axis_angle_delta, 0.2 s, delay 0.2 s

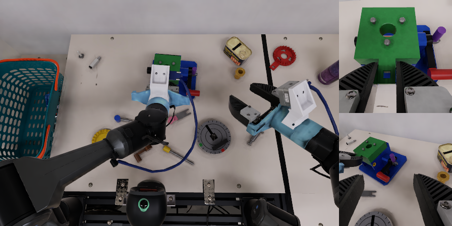R 309 -217 193, 70 55 -44, 52 -83 -20, 68. L 375 -2 99, 72 -7 -69, -10 -100 0, 22. Camera 109 -27 685, 29 1 -96, 1 -100 -1

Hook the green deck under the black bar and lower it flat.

right position: 0.0 0.0 0.0; gripper: 6.9
left position: -0.2 0.0 -0.3; rotation: -0.19 0.95 -0.26 0.5; gripper: 3.5
